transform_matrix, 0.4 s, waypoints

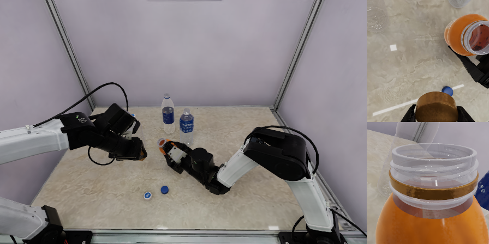R 312 60 88, 72 69 -11, 65 -60 46, 58. L 229 161 161, 38 -35 -86, -21 -93 29, 39. Camera -173 -1 652, 76 1 -65, 1 -100 -1
right matrix: -0.248 0.652 0.717 0.312 0.401 -0.605 0.688 0.060 0.882 0.458 -0.111 0.088; gripper: 0.058
left matrix: 0.902 -0.206 0.379 0.229 -0.066 -0.934 -0.352 0.161 0.427 0.293 -0.856 0.161; gripper: 0.039

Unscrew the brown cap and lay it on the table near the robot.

right matrix: 0.014 0.705 0.709 0.337 0.035 -0.709 0.704 0.080 0.999 0.015 -0.035 0.056; gripper: 0.047
left matrix: 0.954 -0.298 0.042 0.206 -0.296 -0.955 -0.032 0.233 0.050 0.018 -0.999 0.051; gripper: 0.028
